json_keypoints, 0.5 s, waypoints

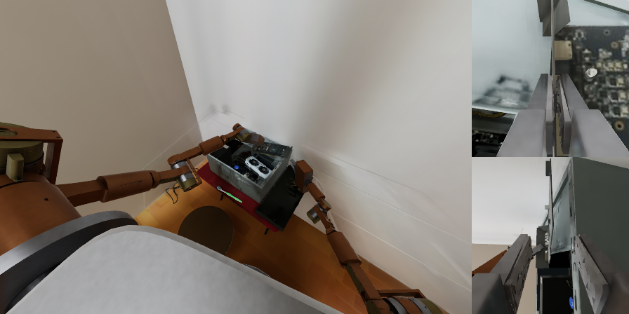R 748 -29 221, 80 58 -18, -6 -21 -98, 27. L 855 219 199, 56 -21 -80, -11 -98 18, 2. Base. Head 23 49. Camera 114 22 919, 60 28 -74, 38 -92 -4
{"right": {"points": [651.8, -97.9, 241.9, 749.1, -24.1, 243.6, 746.1, -33.8, 198.0]}, "left": {"points": [787.8, 244.6, 295.4, 853.5, 208.7, 201.0, 855.9, 229.8, 197.1]}, "base": [0.0, 0.0, 0.000], "head": [0.398, 0.850]}

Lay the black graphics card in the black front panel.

{"right": {"points": [651.5, -98.1, 241.7, 748.9, -24.4, 242.7, 745.9, -33.8, 198.4]}, "left": {"points": [783.5, 240.0, 295.5, 849.2, 205.0, 200.9, 851.4, 224.5, 197.3]}, "head": [0.396, 0.848]}
